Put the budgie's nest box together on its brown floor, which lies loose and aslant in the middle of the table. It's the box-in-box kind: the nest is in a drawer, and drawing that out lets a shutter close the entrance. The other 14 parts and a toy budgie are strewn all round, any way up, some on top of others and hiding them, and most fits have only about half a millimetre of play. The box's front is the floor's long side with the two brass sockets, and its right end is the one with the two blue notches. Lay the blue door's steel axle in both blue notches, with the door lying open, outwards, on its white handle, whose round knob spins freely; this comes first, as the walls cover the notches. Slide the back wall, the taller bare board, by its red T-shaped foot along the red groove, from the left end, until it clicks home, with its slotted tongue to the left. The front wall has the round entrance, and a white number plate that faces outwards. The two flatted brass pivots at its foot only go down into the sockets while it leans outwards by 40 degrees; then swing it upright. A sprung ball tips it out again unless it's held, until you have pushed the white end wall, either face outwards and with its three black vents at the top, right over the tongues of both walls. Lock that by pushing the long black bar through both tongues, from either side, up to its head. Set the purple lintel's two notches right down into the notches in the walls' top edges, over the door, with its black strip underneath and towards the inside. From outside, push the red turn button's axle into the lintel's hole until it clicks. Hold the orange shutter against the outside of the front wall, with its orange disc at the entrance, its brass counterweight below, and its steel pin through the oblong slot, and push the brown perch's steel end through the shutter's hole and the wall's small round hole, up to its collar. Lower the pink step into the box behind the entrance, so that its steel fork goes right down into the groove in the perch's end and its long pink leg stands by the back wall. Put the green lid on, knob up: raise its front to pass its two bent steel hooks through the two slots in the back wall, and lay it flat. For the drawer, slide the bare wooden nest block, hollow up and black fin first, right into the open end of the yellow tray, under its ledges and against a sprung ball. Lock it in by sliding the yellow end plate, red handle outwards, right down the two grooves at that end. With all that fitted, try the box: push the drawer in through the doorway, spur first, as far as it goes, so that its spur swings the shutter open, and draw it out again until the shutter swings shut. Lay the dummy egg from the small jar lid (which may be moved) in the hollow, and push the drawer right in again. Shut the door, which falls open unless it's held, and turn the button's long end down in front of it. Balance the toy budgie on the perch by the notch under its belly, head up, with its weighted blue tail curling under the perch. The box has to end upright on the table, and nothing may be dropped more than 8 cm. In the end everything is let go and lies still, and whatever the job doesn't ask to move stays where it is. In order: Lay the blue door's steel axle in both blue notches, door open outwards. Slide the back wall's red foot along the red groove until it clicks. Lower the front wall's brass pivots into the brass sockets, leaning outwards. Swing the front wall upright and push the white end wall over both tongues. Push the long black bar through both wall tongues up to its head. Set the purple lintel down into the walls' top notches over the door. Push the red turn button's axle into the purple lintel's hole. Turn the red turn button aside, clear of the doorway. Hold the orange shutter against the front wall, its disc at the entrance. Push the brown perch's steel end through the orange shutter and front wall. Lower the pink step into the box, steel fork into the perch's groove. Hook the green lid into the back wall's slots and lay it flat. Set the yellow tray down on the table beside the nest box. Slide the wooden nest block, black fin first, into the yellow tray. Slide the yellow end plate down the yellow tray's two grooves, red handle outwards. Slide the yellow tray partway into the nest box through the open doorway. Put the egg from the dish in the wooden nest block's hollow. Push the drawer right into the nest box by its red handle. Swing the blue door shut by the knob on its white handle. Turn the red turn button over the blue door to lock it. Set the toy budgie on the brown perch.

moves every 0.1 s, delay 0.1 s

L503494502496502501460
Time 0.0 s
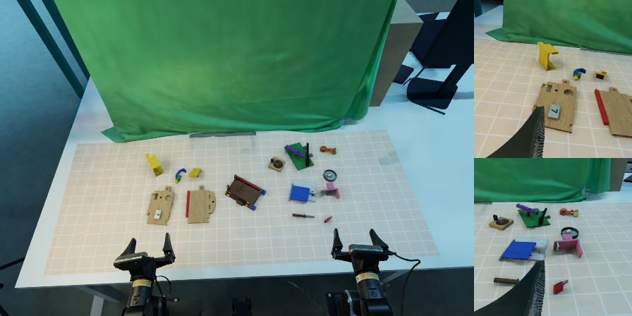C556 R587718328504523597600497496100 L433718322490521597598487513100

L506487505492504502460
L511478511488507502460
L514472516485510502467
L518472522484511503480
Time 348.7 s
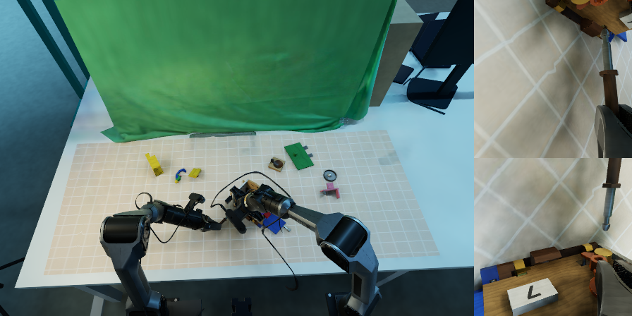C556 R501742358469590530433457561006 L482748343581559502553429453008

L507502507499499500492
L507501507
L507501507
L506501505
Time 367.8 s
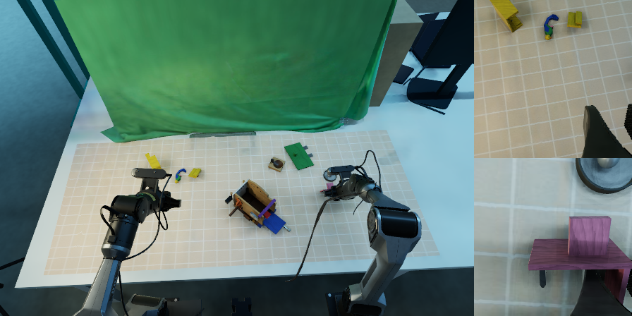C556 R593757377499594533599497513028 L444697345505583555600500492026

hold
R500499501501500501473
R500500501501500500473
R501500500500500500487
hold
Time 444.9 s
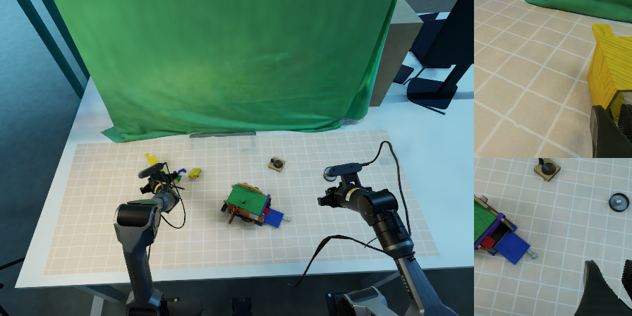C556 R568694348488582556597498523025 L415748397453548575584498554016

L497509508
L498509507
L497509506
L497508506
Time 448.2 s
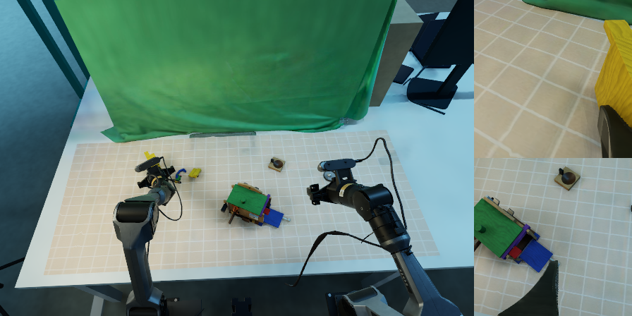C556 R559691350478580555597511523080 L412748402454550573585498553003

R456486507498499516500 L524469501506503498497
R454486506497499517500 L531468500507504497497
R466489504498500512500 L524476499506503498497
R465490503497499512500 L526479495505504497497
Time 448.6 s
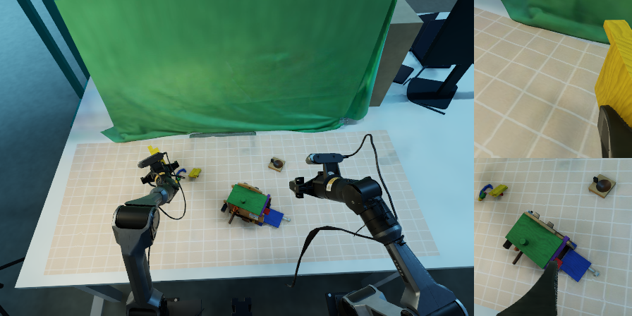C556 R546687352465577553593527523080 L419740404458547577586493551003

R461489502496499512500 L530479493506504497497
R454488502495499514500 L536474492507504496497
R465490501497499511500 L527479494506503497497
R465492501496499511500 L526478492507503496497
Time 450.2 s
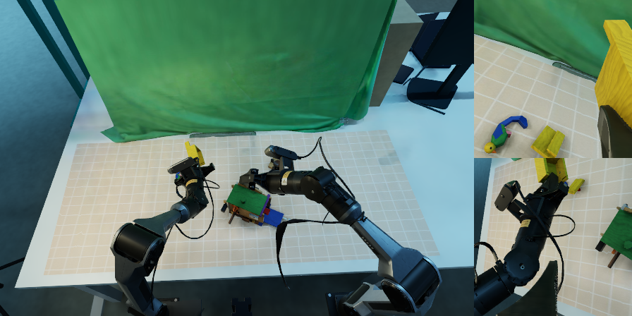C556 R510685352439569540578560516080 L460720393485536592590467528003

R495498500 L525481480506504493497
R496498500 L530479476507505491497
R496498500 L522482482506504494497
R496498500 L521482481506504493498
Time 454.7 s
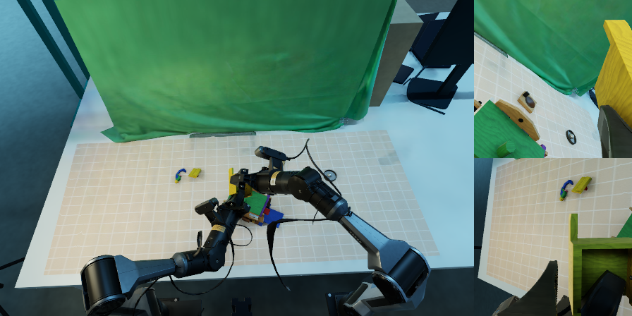C556 R503689354438568539578561515080 L501698352534513593563424488003

R494508503
R495508503
R495507503
R495507503
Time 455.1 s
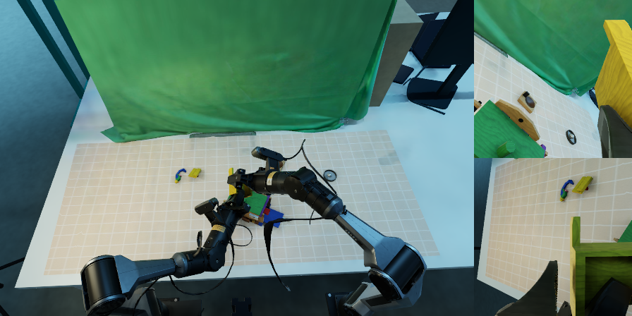C556 R501691355438568539578561515080 L501698352534513593563424488003

R496506502
R498503501
hold
hold
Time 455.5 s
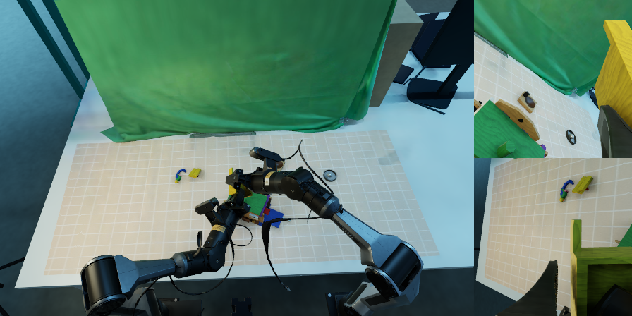C556 R500692356438569539578561515080 L501698352534513593563424488003

hold
R500501500500500500460
R500501499500500500460
R500501499500500500460
R500501499500499500460
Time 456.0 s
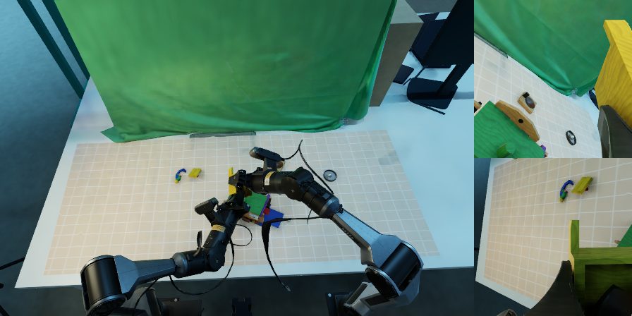C556 R500693356439569539578561515061 L501698352533513593563424488003

R500501499500499500460
R500501499500499500460
hold
hold
hold
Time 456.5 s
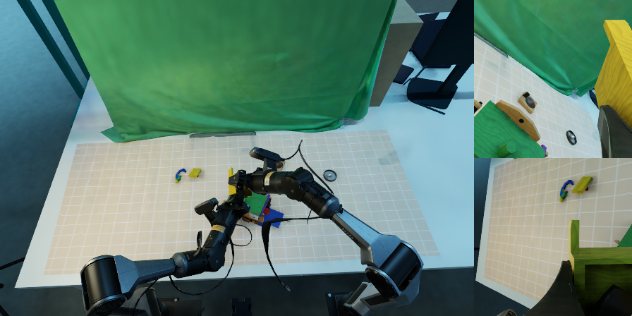C556 R500693356438568539578561515061 L501698352533513593564424488003

hold
L501500500500501499514
L501499500500501499513
L501500500500501499509
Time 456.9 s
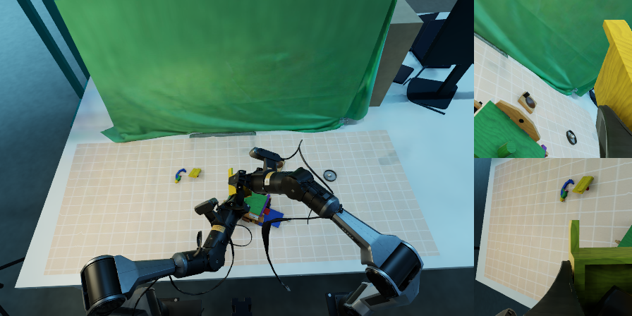C556 R500693356438568539577561516061 L501698351534513593563424487011

hold
hold
L499501501
hold
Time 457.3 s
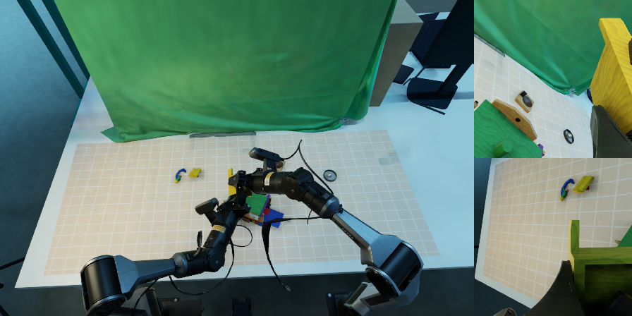C556 R500693356438568539578561516061 L502698351535512593563423487015

hold
hold
hold
hold
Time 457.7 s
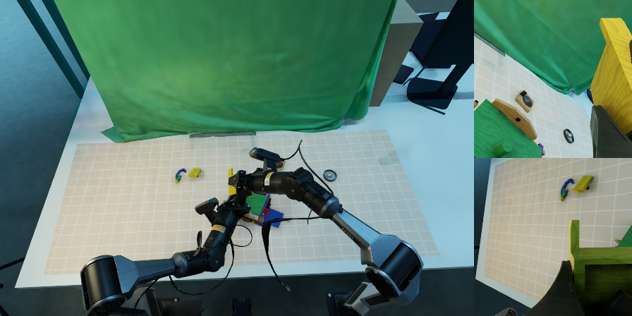C556 R500693356438568538577561515061 L501698351535512593563423487015

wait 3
L496499492
L492497483
L490494475
L488491472500500500500
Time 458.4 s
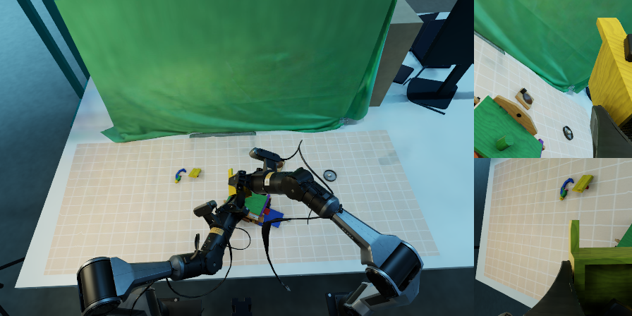C556 R500693356438569538577561515061 L500697348536513592562423486015

R502499505502498498490 L498485480500506500500
R504498509503496495490 L508479488500512500500
R507503516506492491490 L518475495500517502500
R510508522507490487490 L522474500501520504500
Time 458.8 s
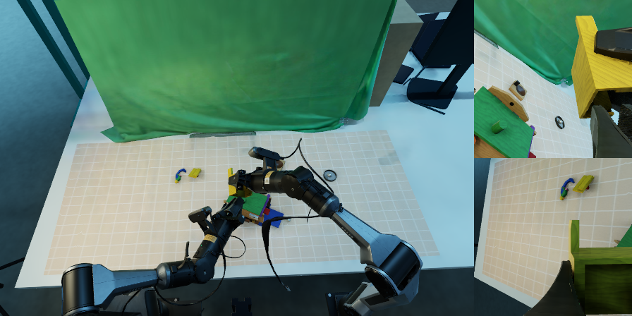C556 R500692356439569538578559518061 L500693342543513589561422482015

R513516526508488483490 L519475504503519508500
R515520527508486482490 L514479505504518510500
R518523528507485481490 L506484506504516514500
R519525528507484481490 L499488508503515516500
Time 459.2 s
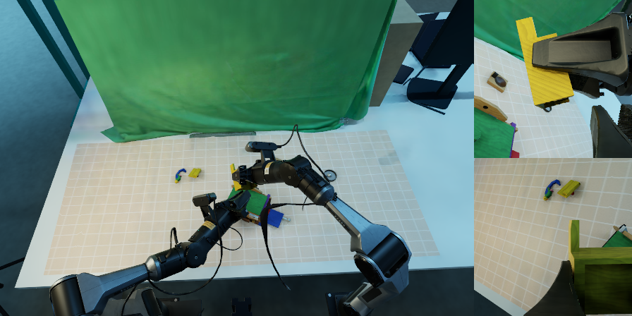C556 R503697364445575536583545533061 L505686344559516579562428469015

R520527527506483482490 L490495509502512519500
R521528526506483482490 L483499510501510521500
R522530525505483482490 L474504511499506522500
R524531525504482482490 L468507511498504524500
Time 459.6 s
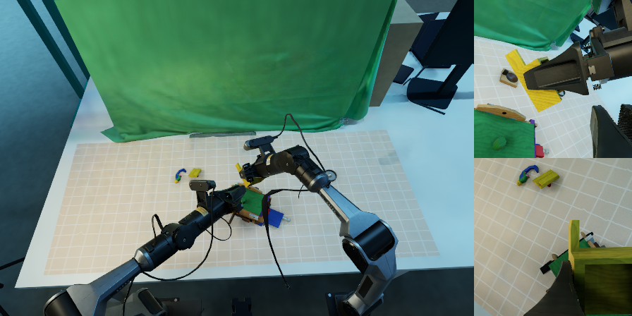C556 R508704371453582533583528549061 L501685347564527572569439461015

R525532523503482483490 L462510510496501523500
R525532521502482485490 L459511509495499522500
R519525515501487489490 L469506506496499515500
R519526514501487490490 L469505505496498514500
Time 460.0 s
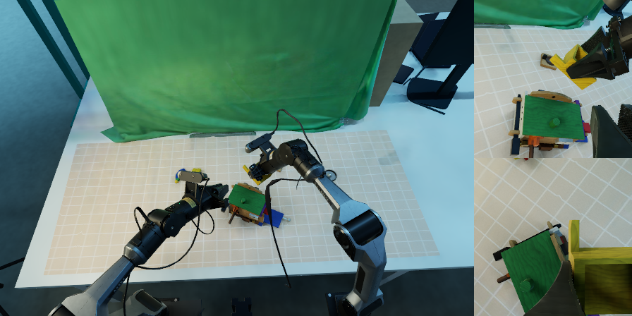C556 R515714379462588528575512565061 L489690350556547568582458462015

R520528514500486489490 L466505505496497514500
R519527514500487490490 L468503504497497513500
R520531513499487490490 L466503502496496513500
R521534512499487491490 L464503501496495513500
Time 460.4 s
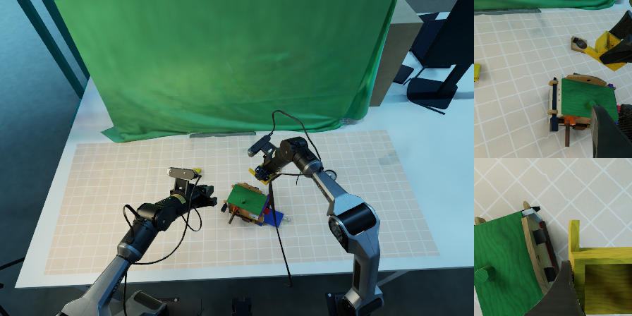C556 R521724384468592522564504576061 L476693351543562566590471468015

R521535512499487491490 L464503500495495513500
R519537510499488492490 L462502499494494513500
R517538508499489493490 L460502497494493512500
R514535507499491495490 L462501497494493511500
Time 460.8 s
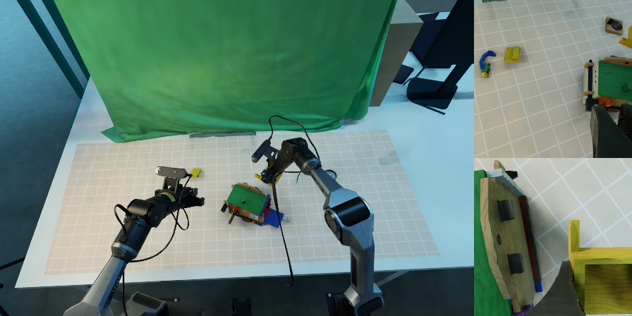C556 R527735387474595517554500584061 L464696350528572563596484476015

R511532506499494496490 L467500496495493509500
R509527504500496497490 L472498496496494508500
R507523503500497498490 L477497496496495506500
R506519503 L481496497497496505500
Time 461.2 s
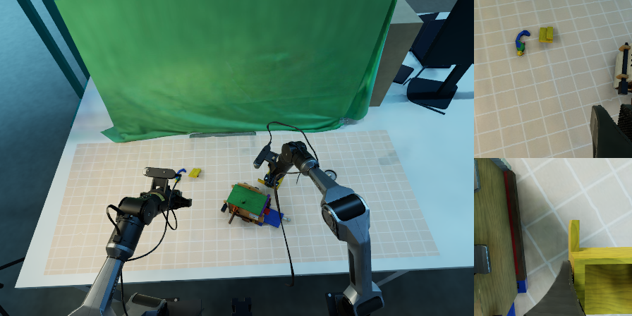C556 R530743388476596514548499588061 L453697348516579559598492483015

R505514503 L488496498498497503500
R505513502 L491496499499498502500
R504512501 L492496499500498502500
R504512501 L492495499500498502500
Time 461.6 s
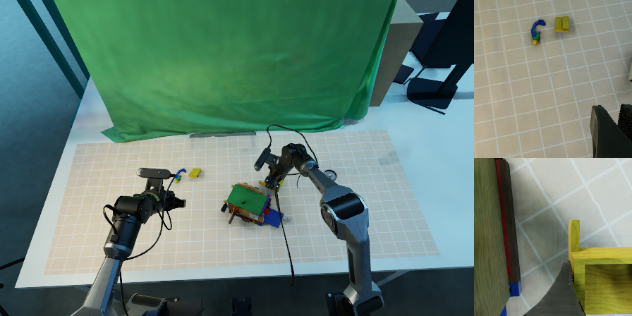C556 R531747388477596514546498589061 L448698347510582556599497488015

R503512501500499499490 L492495499500498502500
R503512501 L492495499499498501500
R503512500 L492495499499498501500
R503510500 L495495500
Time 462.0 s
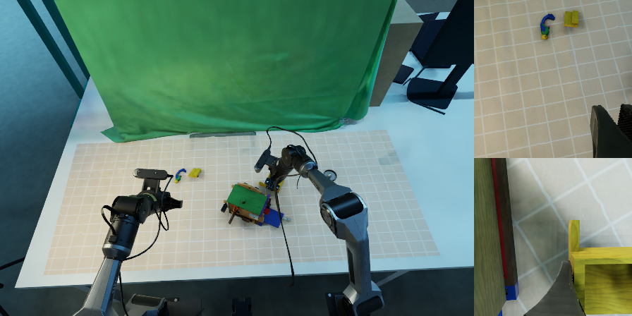C556 R531750388477596514546498589061 L444698345506584555600499491015

R503507501 L499495501
R502505501 L501495502
R502505501 L501495502
R502504501 L502495502
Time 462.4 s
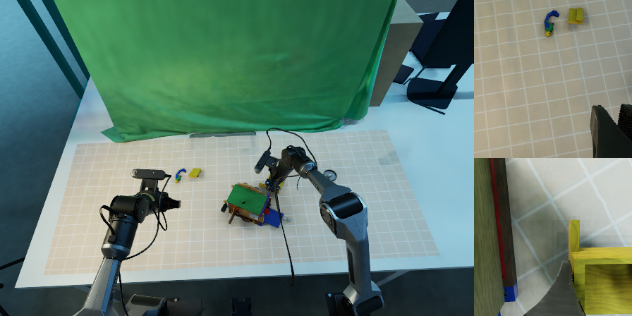C556 R531751388478597514546498589061 L443698345505584554600500492015

R502504501 L502495502
R502504501 L502496502
R502503500 L501498501
R502502500
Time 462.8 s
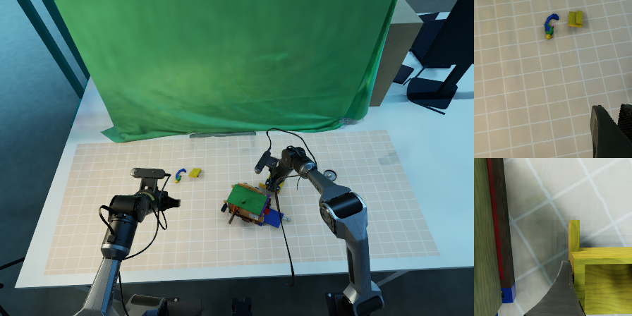C556 R531752388478597514545498589061 L443697345505584555600500492015

hold
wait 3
R500502500
R500505501499501500490
R500508501
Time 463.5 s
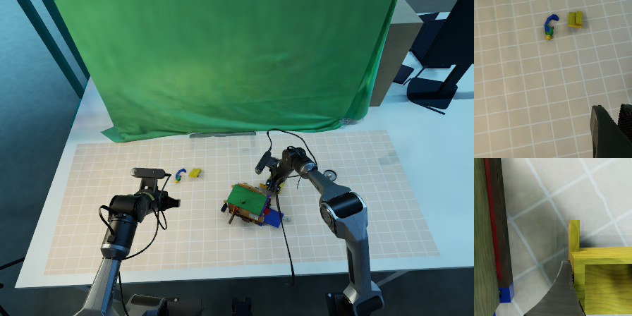C556 R532752388478597514546498589061 L443697345505584555600500491015

R499507501
R499505501
R499504501
R499503501
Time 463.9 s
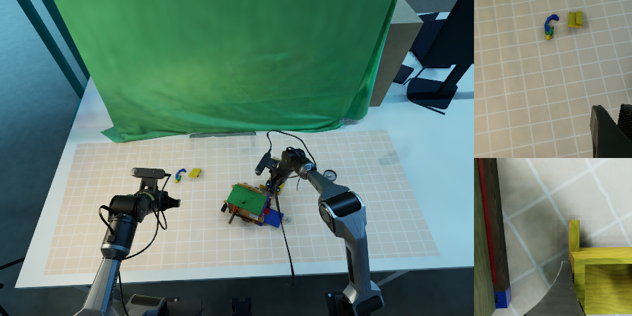C556 R532755388478597513546498589061 L443697345505584555600500491015

R499502500
hold
hold
hold
R499501500500501501519
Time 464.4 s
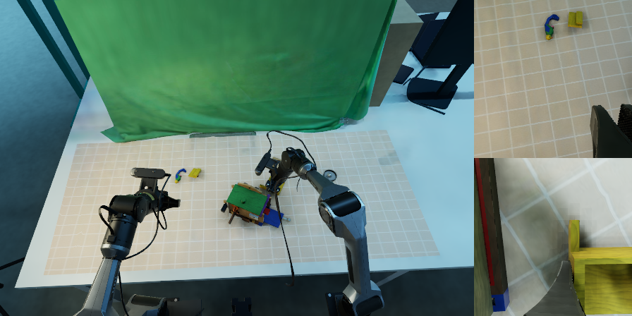C556 R532755388478597513546498589061 L443697345505584555600500491015

R499501500500501501519
R499500500500500500516
hold
hold
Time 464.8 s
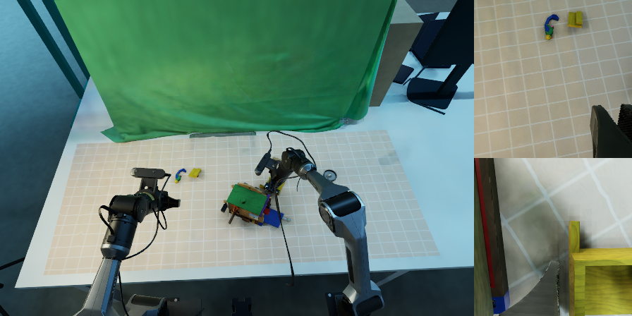C556 R532755388478597513546498589078 L443697345505584555600500491015

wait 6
R502491498
R503482497
R505472497500500501500
R506464498
R508460500500505504500
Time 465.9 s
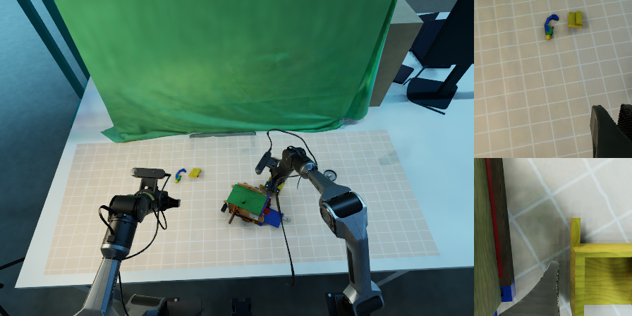C556 R532751388478597513546499589079 L443697345505584555600500491015

R509459500500510505500
R509464501498517507500
R507468501496521508500
R505475502495523509500
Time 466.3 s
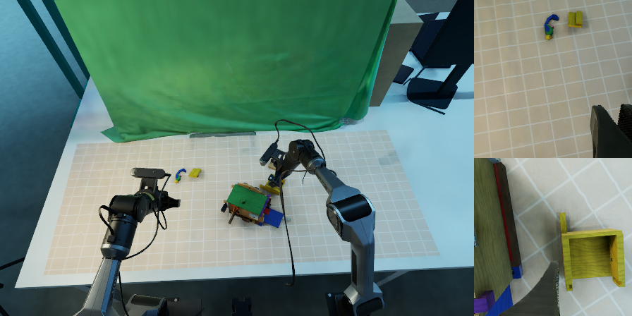C556 R535740388475596514555502583079 L443697345505584555600500491015

R504480502494523510500
R504483502494523510500
R503485502494523510500
R503487503493524509500
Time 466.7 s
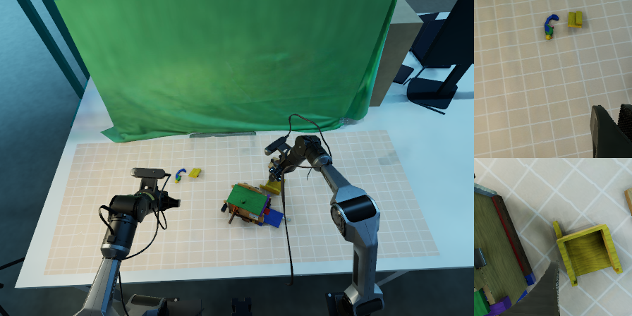C556 R536735389471595514573513567079 L443697345505584555600500491015

R503488503493524510500
R503489504493524510500
R503490504493523510500
R503491504493523510500
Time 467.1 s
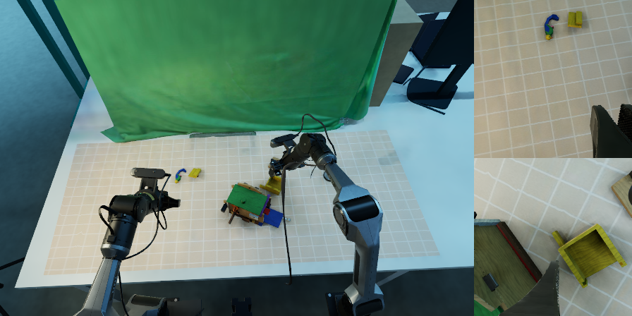C556 R537733390467593514586524544079 L443697345505584555600500491015

R503491505493523510500
R503492505492523510500
R502493505492523510500
R502494505492523509500
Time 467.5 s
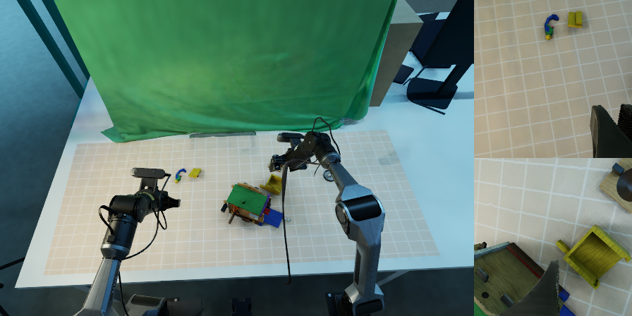C556 R538731391462591515592535519079 L443697345505584555600500491015

R503495505492523509500
R503496506492523510500
R504496507492523510500
R504497507491523510500
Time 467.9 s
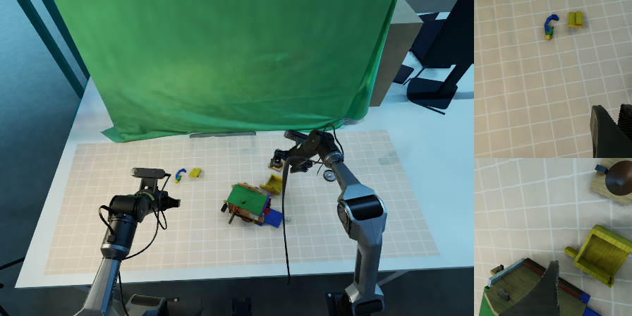C556 R538730392459590515591542496079 L443697345505584555600500491015

R504499507491523510500
R504500508491523510500
R504500508491522510500
R504501508490522510500
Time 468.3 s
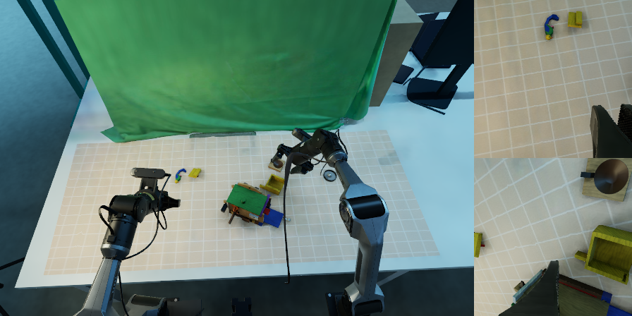C556 R540730394454588516581548467079 L443697345505584555600500491015

R504501508490523510500
R504501508490523510500
R504500509491523510500
R505501508490522510500
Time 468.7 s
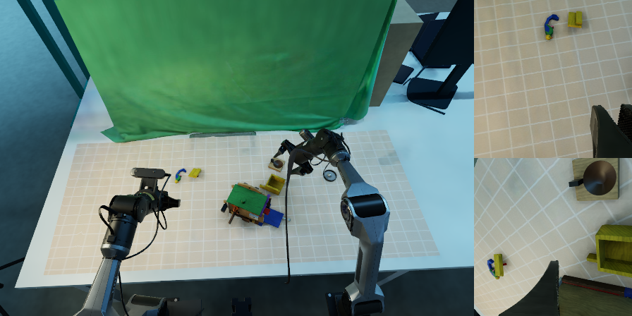C556 R541730396451585517566549443079 L443697345505584555600500491015

R505502508490522510500
R505503507489522510500
R505503508489522511500
R505503508489522511500
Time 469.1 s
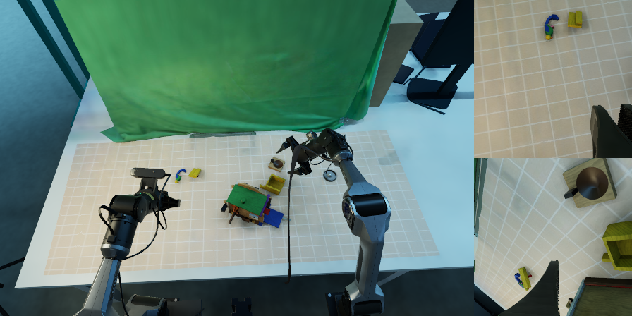C556 R542730398448583519549547427079 L443697345505584555600500491015

R505504508489522511500
R505505508488522511500
R505505508488522511500
R505505508488522511500
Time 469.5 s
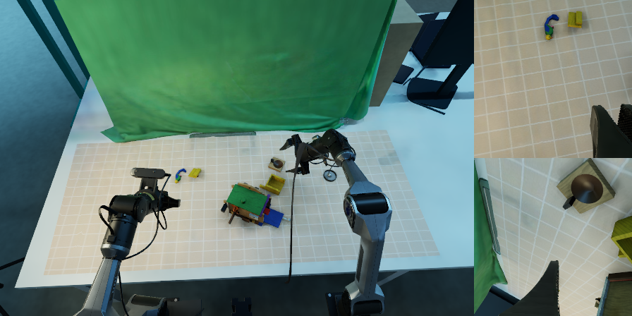C556 R543731401443580521523540411079 L443697345505584555600500491015

R505505509488522511500
R505507509488522511500
R504508509488522511500
R504509510488522511500
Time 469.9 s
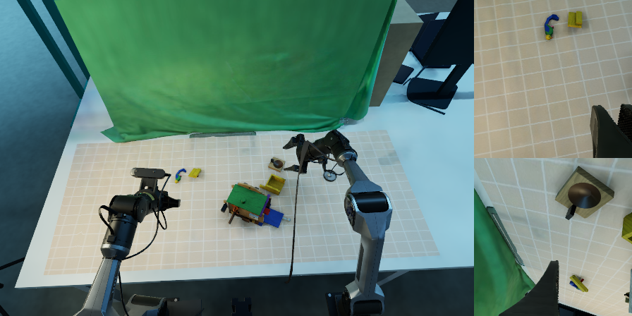C556 R544732404441577524498529404079 L443697345505584555600500491015

R503510511487521511500
R502513512487521512500
R501514513488520512500
R497514514490518510500
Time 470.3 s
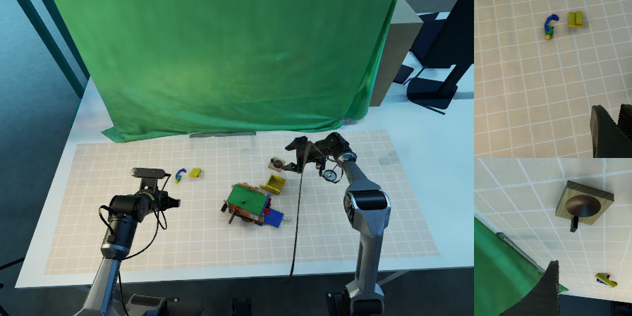C556 R544736406438574526475513404079 L443697345505584555600500491015

R495513513493514508500
R494512511495511506500
R495507508497507504500
R495505506498505503500
